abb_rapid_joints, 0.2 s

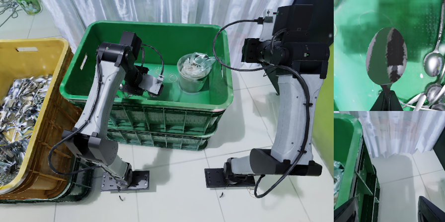R joints -4 81 117 -75 0 0, 330 -253 522, 78 -6 -62, -8 -100 0, 59. L joints -16 91 107 -89 8 95, 298 121 374, 23 -21 -95, -89 34 -29, 4. Camera -120 33 941, 48 0 -87, -3 -100 -2
T_ROB_R: MoveAbsJ [-3.9,81.0,117.5,-74.8,0.3,0.2], vmax, fine, tool0;
T_ROB_R: g_MoveTo 59.0;
T_ROB_L: MoveAbsJ [-15.5,91.5,107.0,-89.0,8.2,95.3], vmax, fine, tool0;
T_ROB_L: g_MoveTo 4.5;

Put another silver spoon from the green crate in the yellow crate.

T_ROB_R: g_MoveTo 59.9;
T_ROB_L: MoveAbsJ [-10.9,90.0,113.5,-90.2,5.3,89.4], vmax, fine, tool0;
T_ROB_L: g_MoveTo 0.0;
